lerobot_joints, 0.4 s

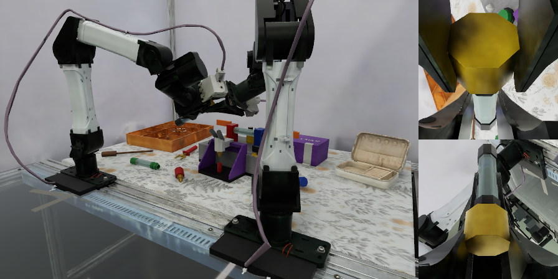R joints 29 92 73 -40 -54 65, 224 -2 233, -12 86 -50, -40 -50 -76, 35. L joints -75 90 71 -46 -55 -1, 218 46 203, 88 0 -48, -42 -51 -75, 21. Camera -482 -471 350, 81 53 -26, 55 -84 -1
{"right_j1.pos": 28.5, "right_j2.pos": 91.9, "right_j3.pos": 72.5, "right_j4.pos": -40.3, "right_j5.pos": -53.9, "right_j6.pos": 64.9, "right_grip.pos": 38, "left_j1.pos": -75.0, "left_j2.pos": 89.7, "left_j3.pos": 70.9, "left_j4.pos": -46.1, "left_j5.pos": -55.1, "left_j6.pos": -1.0, "left_grip.pos": 23}

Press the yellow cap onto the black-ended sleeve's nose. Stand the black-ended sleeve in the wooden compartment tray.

{"right_j1.pos": 30.9, "right_j2.pos": 93.4, "right_j3.pos": 71.5, "right_j4.pos": -35.6, "right_j5.pos": -53.2, "right_j6.pos": 67.8, "right_grip.pos": 0, "left_j1.pos": -75.1, "left_j2.pos": 89.8, "left_j3.pos": 71.1, "left_j4.pos": -46.2, "left_j5.pos": -55.1, "left_j6.pos": -1.5, "left_grip.pos": 0}
